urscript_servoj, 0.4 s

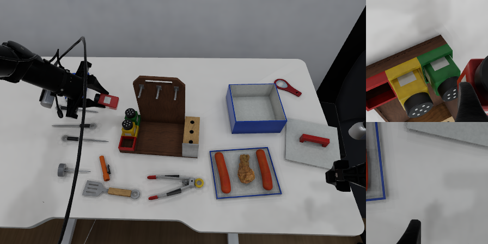R joints -21 69 -22 17 30 -33, 204 -352 155, 33 0 -94, -1 -100 0, 87. L joints 3 118 -71 -48 41 -36, 428 220 117, 26 -50 -82, 91 -16 39, 32. Camera 9 -10 634, 56 1 -83, 2 -100 0
servoj([-0.3652, 1.1968, -0.3870, 0.2965, 0.5198, -0.5839]) # right
rq_move(33) # right
servoj([0.0602, 2.0675, -1.2371, -0.8293, 0.7140, -0.6197]) # left
rq_move(174) # left

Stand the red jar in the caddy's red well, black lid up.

rq_move(31) # right
servoj([-0.1233, 1.7818, -0.8852, -0.8293, 0.3295, -0.1830]) # left
rq_move(255) # left
